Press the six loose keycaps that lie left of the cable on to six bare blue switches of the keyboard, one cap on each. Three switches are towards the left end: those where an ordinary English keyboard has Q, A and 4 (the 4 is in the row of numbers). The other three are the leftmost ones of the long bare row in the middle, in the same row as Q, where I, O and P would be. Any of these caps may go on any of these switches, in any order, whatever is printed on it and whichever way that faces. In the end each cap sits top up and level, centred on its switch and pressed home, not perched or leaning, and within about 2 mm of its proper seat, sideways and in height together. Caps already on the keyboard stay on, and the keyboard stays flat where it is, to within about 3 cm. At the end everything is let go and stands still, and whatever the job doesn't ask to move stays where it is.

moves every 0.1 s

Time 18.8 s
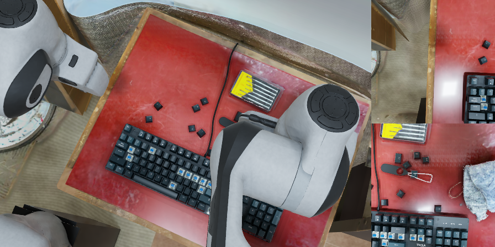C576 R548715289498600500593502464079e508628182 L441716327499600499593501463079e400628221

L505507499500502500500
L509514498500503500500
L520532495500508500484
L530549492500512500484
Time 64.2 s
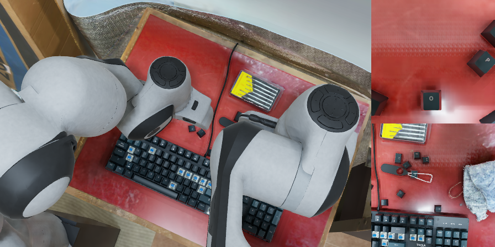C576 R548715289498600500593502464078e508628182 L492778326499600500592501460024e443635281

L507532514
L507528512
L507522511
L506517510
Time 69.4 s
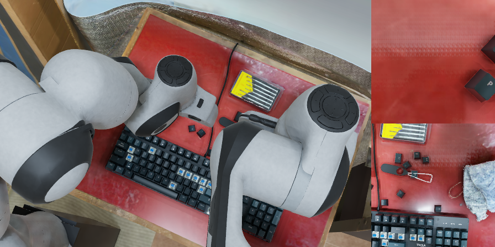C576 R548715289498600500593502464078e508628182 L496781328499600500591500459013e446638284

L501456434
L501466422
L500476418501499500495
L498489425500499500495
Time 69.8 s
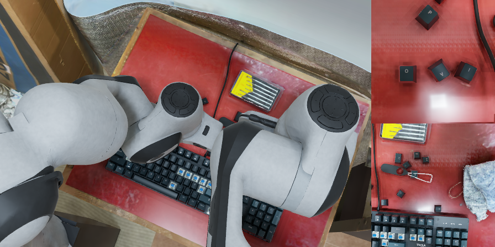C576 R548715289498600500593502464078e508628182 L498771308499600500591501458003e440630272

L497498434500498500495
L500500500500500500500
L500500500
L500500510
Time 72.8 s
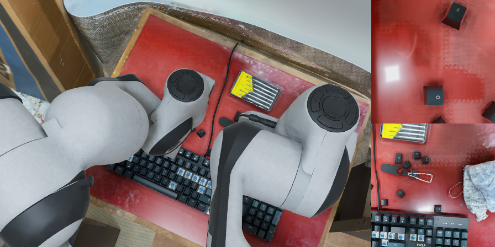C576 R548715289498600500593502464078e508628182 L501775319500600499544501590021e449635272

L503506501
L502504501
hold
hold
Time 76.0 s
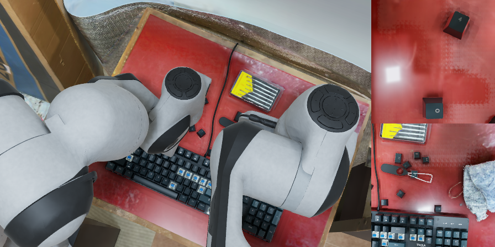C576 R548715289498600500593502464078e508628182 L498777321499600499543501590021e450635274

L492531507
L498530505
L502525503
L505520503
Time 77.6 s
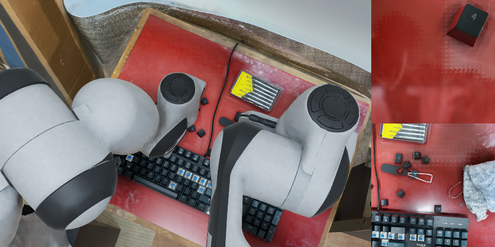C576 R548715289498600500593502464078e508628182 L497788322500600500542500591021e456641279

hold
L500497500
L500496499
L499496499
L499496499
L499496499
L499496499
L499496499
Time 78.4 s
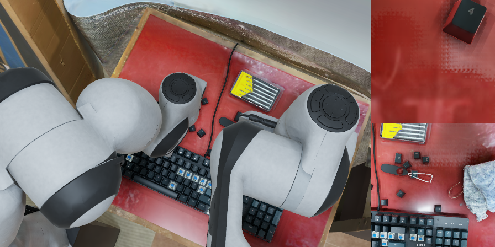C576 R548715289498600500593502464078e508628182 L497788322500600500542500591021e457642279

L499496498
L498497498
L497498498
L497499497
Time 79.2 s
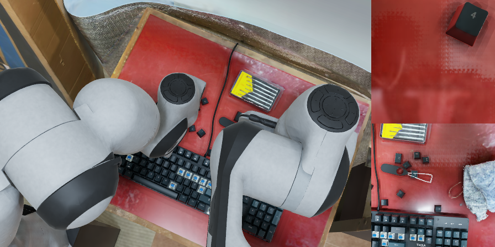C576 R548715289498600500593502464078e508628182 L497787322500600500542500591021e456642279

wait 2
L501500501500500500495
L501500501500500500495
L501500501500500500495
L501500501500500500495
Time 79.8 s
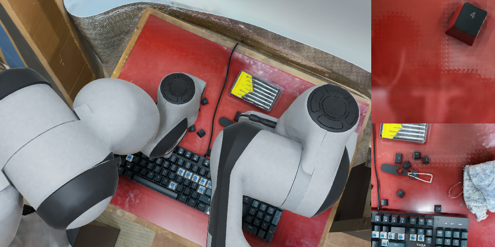C576 R548715289498600500593502464078e508628182 L497787322500600500542500591015e456642279

L501501501500500500495
L501501501500500500495
L501501501500500500508
hold
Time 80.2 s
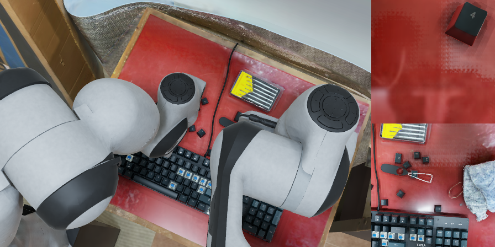C576 R548715289498600500593502464078e508628182 L497787322500600500542500591015e456642279

hold
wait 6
L501499501
L501497501
L500497500
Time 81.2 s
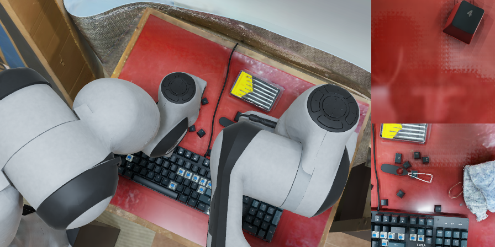C576 R548715289498600500593502464078e508628182 L497787322500600500542500591015e456641279

L500498500
L499498500
L499498500
L499498500
L499498500
L499498500
L499498499
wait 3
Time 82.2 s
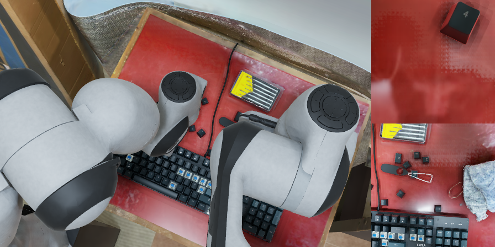C576 R548715289498600500593502464078e508628182 L498787322500600500542500591015e456641278

hold
hold
hold
hold
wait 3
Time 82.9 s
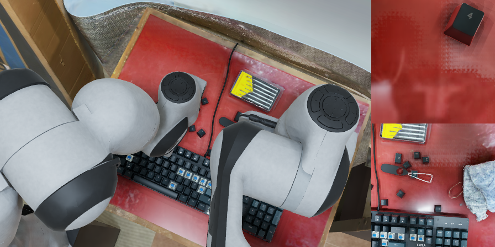C576 R548715289498600500593502464078e508628182 L497787322500600500542500591015e455641278

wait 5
L501496500
L501491500
L502482495500502500500
L502473490500505500500
L505466477500515500500
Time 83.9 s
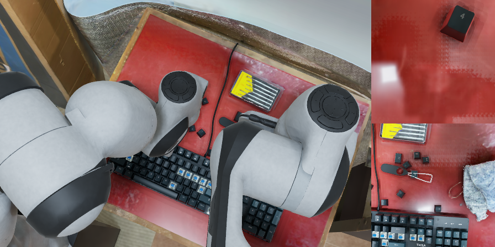C576 R548715289498600500593502464078e508628182 L498782321500600500545500589015e453638276

L507462467500525500500
L509465455500538501500
L509469448499548501500
L509479446499557501500
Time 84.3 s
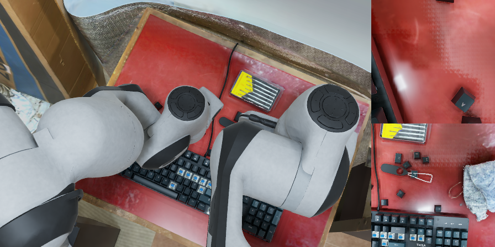C576 R548715289498600500593502464078e508628182 L502773309500600500575500567015e446632268

L509486447499562500500
L508495453500564500500
L508500458500564501500
L507506467501559501500
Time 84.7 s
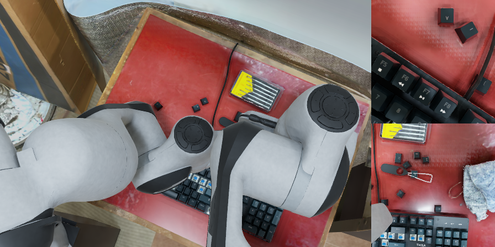C576 R548715289498600500593502464078e508628182 L504771293499600499600501508015e442629264

L507509473501554500500
L506512482500543499500
L505516488500533499500
L504517496500520499500
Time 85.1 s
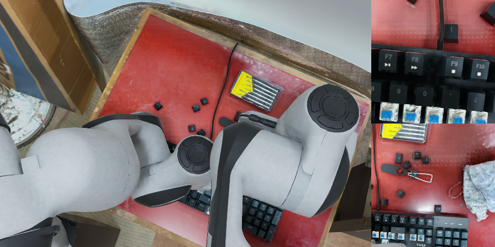C576 R548715289498600500593502464078e508628182 L505772286499600500594501466015e442629263

L504518500500511500500
L505516502500506500500
L505513503500504500500
L506510504
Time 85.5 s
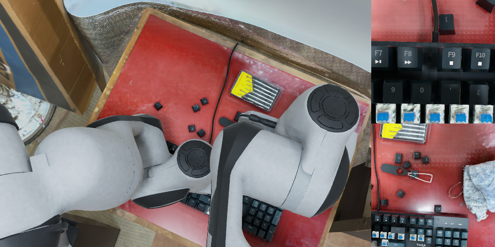C576 R548715289498600500593502464078e508628182 L504774285499600500592501460015e444630264

L507508504
L507507505
L507507505
L507507505
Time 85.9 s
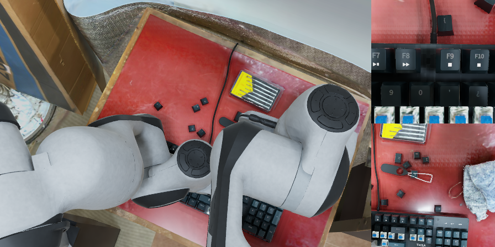C576 R548715289498600500593502464078e508628182 L505775285499600501591501459015e445631265

L506507504
L505505502
L503503500
hold
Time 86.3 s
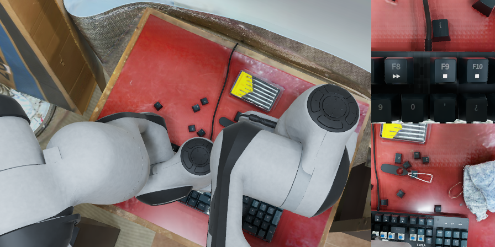C576 R548715289498600500593502464078e508628182 L506777286499600500591501459015e447632266

L500498499
L499497499
L498497500
L498497500
L498497500
L498497500
L498497500
L498497500
L498501500
L498506500
L498508500
L498509499
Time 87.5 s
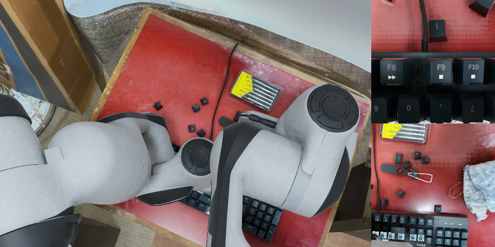C576 R548715289498600500593502464078e508628182 L507777286500600500591500458015e447632266

L498511499
L498512499
L498512500
L498513500
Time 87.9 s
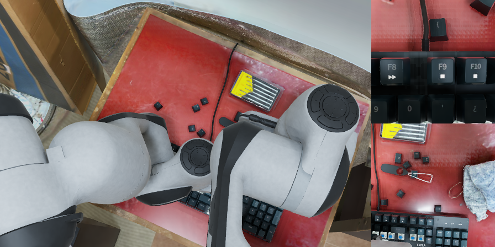C576 R548715289498600500593502464078e508628182 L506778286500600500591500458015e448633267

L499513499
L499512499
L499511499
L500509499
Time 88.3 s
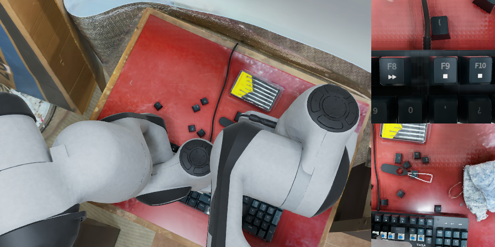C576 R548715289498600500593502464078e508628182 L506779286500600500591500458015e449633267

L500508499
L500507499
L500506499
L500506499
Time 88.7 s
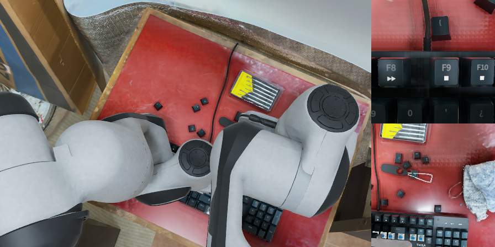C576 R548715289498600500593502464078e508628182 L506779286500600501591500458015e450634267

L500505499
L499504499
L499503499
hold
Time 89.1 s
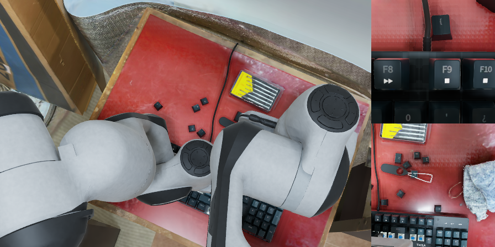C576 R548715289498600500593502464078e508628182 L506780286500600500591500459015e451634268

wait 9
L499500499499500500514
hold
L499499499
L501495499500500499495
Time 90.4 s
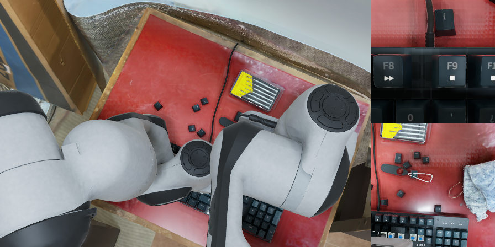C576 R548715289498600500593502464078e508628182 L506782286499600500591501459027e451635268

L501488498500500499495
L501483498500500499495
L500478500
L500472501
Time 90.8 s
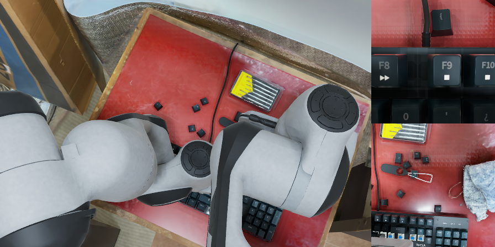C576 R548715289498600500593502464078e508628182 L506781286499600500591501458020e451634268

L503468512500494500500
L505466522500488499500
L508472535500475499500
L511479544500464499500
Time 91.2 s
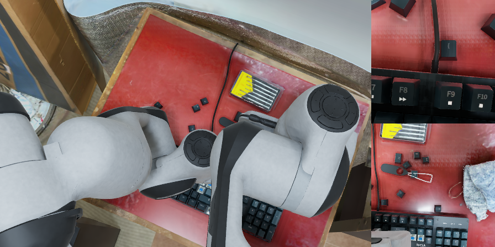C576 R548715289498600500593502464078e508628182 L508776292499600500596501472020e447633267

L511488546500453499500
L512494544499446499500
L513500537499444499500
L514504531499444500500
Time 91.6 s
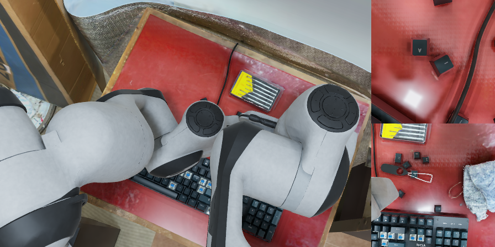C576 R548715289498600500593502464078e508628182 L510774305500600501597500524020e448634270

L514505524499452500500
L513504519498459500500
L512501514498473500500
L510499512498484499500
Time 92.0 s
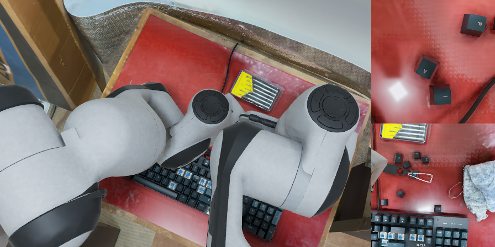C576 R548715289498600500593502464078e508628182 L512777311499600501581500559020e453637271

L508496508499492499500
L506495504499496499500
L505494502499497499500
L505493500
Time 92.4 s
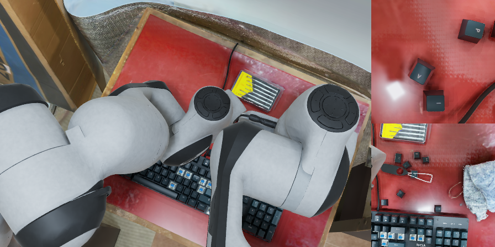C576 R548715289498600500593502464078e508628182 L512778312499600501579500562020e454637271

L505493500
L505493500
L504493500
L503494500
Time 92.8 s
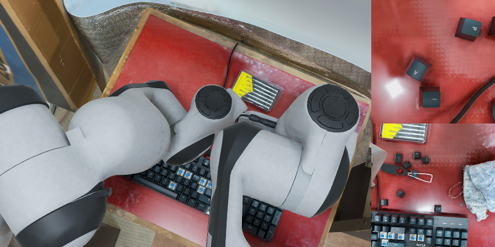C576 R548715289498600500593502464078e508628182 L514777312500600500577500563020e454637271

L501495500
L499496500
L498497499
L497497499
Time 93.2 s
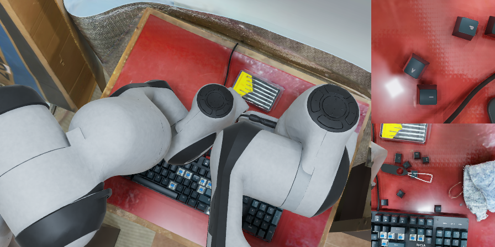C576 R548715289498600500593502464078e508628182 L514776312500600500577500564020e454637271

L498497499
L498498499
L497499499
L497500499
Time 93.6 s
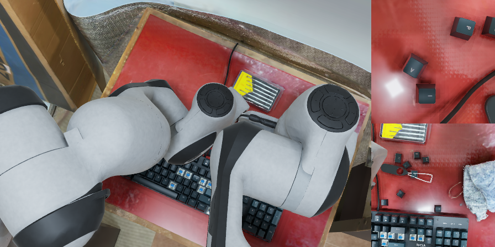C576 R548715289498600500593502464078e508628182 L514776312500600500577500563020e454637271

L497500499
L497500499
hold
hold
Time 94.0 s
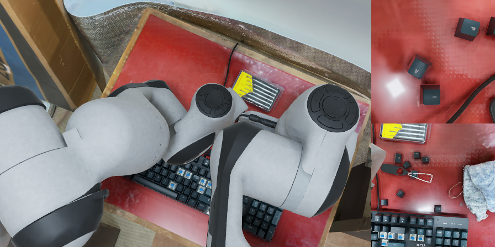C576 R548715289498600500593502464078e508628182 L513776312500600500578501563020e453637271

hold
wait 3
L499501503
L497501506
L493505511
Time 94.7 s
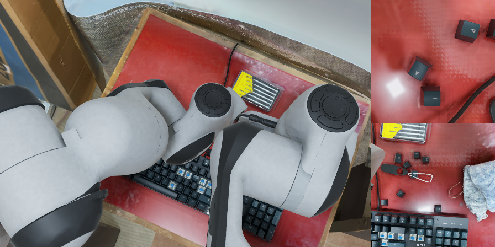C576 R548715289498600500593502464078e508628182 L513776312500600500578501563020e453637271

L490509515
L491519513
L494529509
L499531505
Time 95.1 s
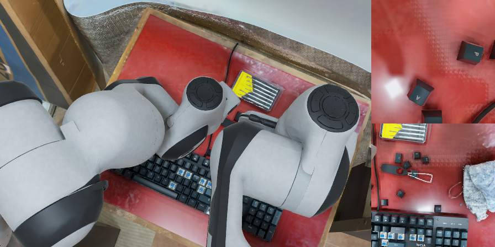C576 R548715289498600500593502464078e508628182 L509778316500600500577500563020e453637273

L503532501
L505525500
L507518501
L508512503
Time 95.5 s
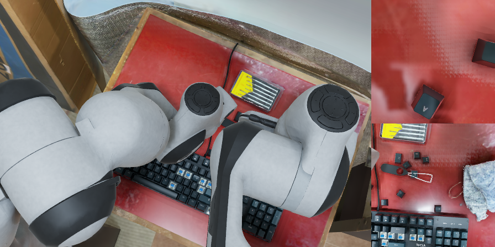C576 R548715289498600500593502464078e508628182 L508783315499600500578500563020e456640274

L509509504
L509508504
L508508504
L507508504
